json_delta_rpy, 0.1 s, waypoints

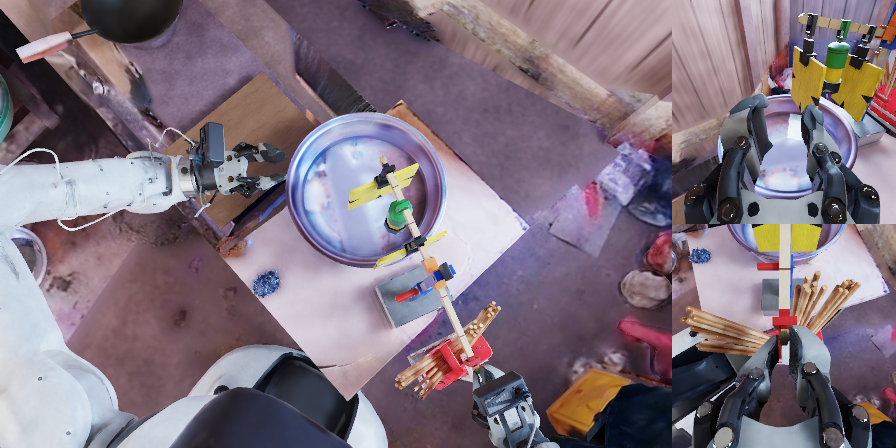R 322 -222 261, 47 67 -58, 82 -57 0, 9. L 459 247 262, 59 -80 9, -80 -59 0, 29. Camera 236 -1 1176, 19 12 -97, 51 -86 0

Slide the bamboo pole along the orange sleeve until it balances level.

{"right": {"position": {"x": 0.0, "y": -0.1, "z": -0.2}, "rotation": {"roll": 0.0, "pitch": -0.1, "yaw": 0.0}, "grip": 0.00}, "left": {"position": {"x": 0.5, "y": 0.8, "z": 1.0}, "rotation": {"roll": 0.0, "pitch": 0.1, "yaw": 0.1}, "grip": 0.25}}
